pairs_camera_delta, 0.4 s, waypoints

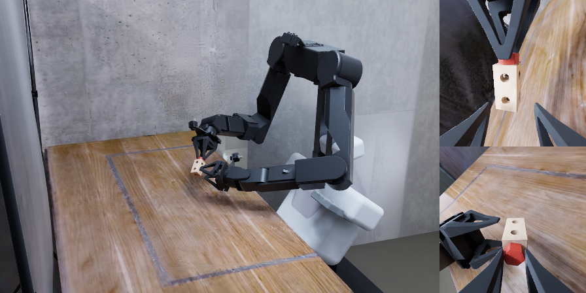R -69 41 1897, -20 78 -60, -81 21 55, 24. L -53 98 1848, -88 -12 46, 29 63 72, 53. Camera 824, 0 -94 -34

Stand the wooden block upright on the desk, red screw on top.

R: position x=+0 y=+8 z=+1 rotation rx=+9.5 ry=+0.7 rz=-3.2 grip=-24 | L: position x=+32 y=+1 z=-26 rotation rx=+1.4 ry=-0.1 rz=+1.0 grip=+1
